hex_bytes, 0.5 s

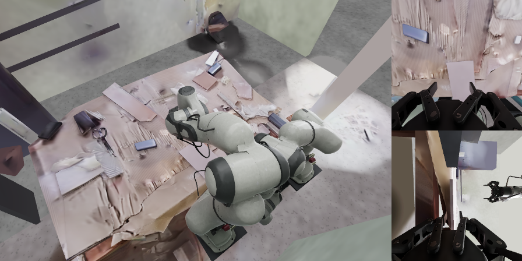R 151 1152 453, -68 -7 72, 5 -100 -5, 38. L -43 936 596, -1 100 2, 81 0 58, 88. Camera 1154, 0 83 56, 100 0 0

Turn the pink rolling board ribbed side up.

8057FF80B7FB7F98069117807C66C08087ED825014
